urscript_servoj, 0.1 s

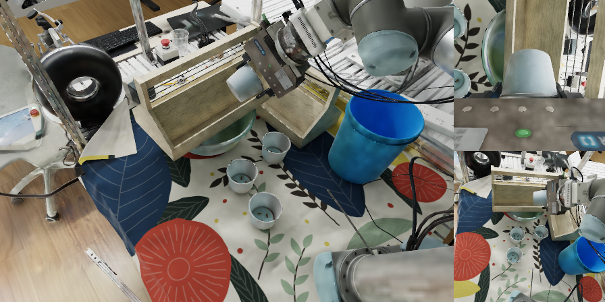R joints -33 -104 112 -120 -58 -127, 545 -25 243, 54 25 -80, 81 11 58, 80. Camera 130 399 705, 47 -40 -79, -63 -77 1
servoj([-0.5813, -1.8126, 1.9581, -2.1012, -1.0146, -2.2220])
rq_move(71)

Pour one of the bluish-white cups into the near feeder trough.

servoj([-0.6685, -1.7239, 1.9227, -1.9854, -0.8294, -2.3723])
rq_move(166)
